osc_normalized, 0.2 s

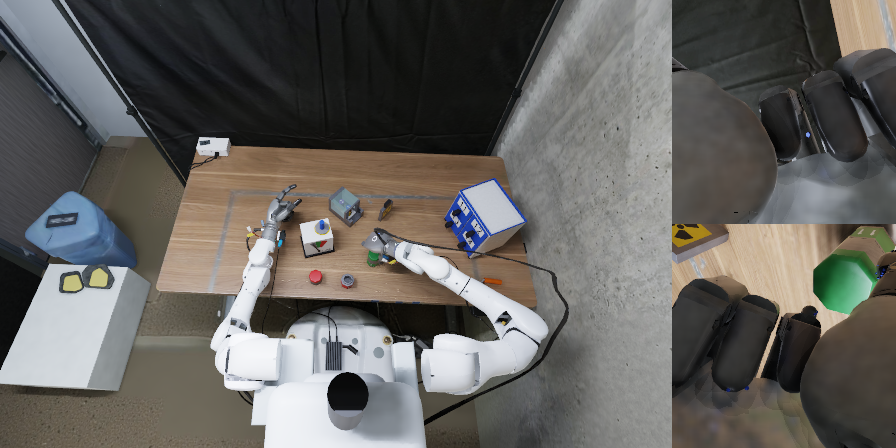R 454 -111 85, 18 -25 -95, -81 -59 0, 62, tips -65 -130 229, -62 -204 229, -27 -140 130, -8 -146 122, 9 -152 116. L 645 193 164, 37 -91 20, 85 25 -46, 96, tips -74 119 217, -79 234 214, -28 152 127, -8 157 118, 9 162 111. Camera -86 39 1314, 47 1 -88, 3 -100 1

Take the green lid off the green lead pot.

[0.000, -0.001, -0.037, 0.000, 0.000, 0.000, -0.34, 0.000, 0.000, 0.000, 0.000, 0.000, 0.000, 0.000, 0.000, 0.000, 0.000, 0.000, 0.000, 0.000, 0.000, 0.000, 0.000, 0.000, 0.000, 0.000, 0.000, 0.000, -1.00, 0.000, 0.000, 0.000, 0.000, 0.000, 0.000, 0.000, 0.000, 0.000, 0.000, 0.000, 0.000, 0.000, 0.000, 0.000]
